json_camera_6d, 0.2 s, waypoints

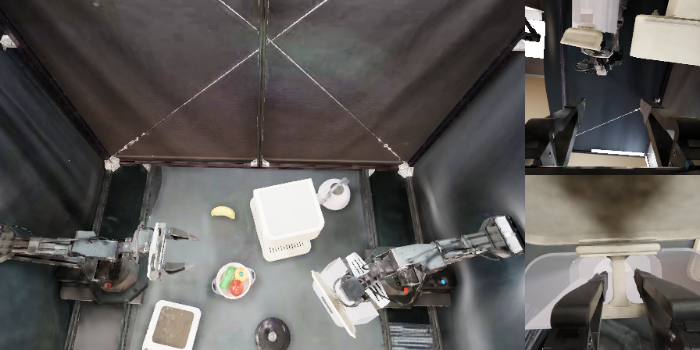R 238 334 990, -43 60 68, -51 -78 36, 26. L -188 208 945, 100 -1 -3, 0 -85 53, 64. Camera 1258, 2 -44 -90
{"right": {"position": [0.238, 0.334, 0.990], "rotation": [-0.745, 0.192, -0.639, -0.513, -0.777, 0.365], "gripper": 0.026}, "left": {"position": [-0.188, 0.208, 0.945], "rotation": [0.032, 0.532, 0.846, 0.005, -0.847, 0.532], "gripper": 0.064}}

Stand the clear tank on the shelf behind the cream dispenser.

{"right": {"position": [0.237, 0.336, 0.990], "rotation": [-0.737, 0.188, -0.649, -0.517, -0.776, 0.362], "gripper": 0.025}, "left": {"position": [-0.188, 0.208, 0.945], "rotation": [0.032, 0.532, 0.846, 0.005, -0.847, 0.532], "gripper": 0.064}}
